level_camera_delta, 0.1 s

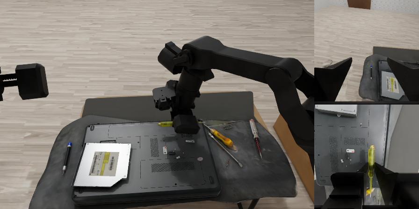R 52 494 434, -21 98 -2, -11 0 99, 11. L -304 295 357, -11 64 76, 99 -2 16, 86. Camera 583, 0 70 72, 100 0 0

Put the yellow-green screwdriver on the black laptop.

R484526493500504501489 L500500500500500500500
